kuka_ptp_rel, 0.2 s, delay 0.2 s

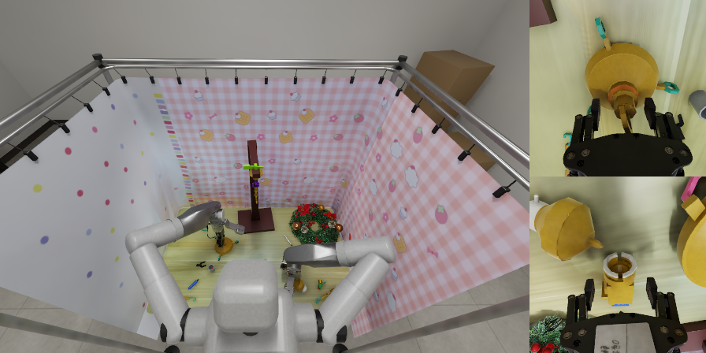R joints 115 45 -136 -133 -14 8 59, 288 -170 64, 19 -4 -98, 19 98 0, 61. L joints -109 35 128 -92 -39 40 -56, 434 201 82, 1 0 -100, -100 1 -1, 52. Camera -113 -31 1173, 69 0 -72, 0 -100 1

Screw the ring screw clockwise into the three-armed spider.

R: GRIP(62.1)
L: PTP_REL {A1 0.01, A2 -0.18, A3 0.01, A4 -0.20, A5 -1.31, A6 0.83, A7 1.43}
L: GRIP(51.9)
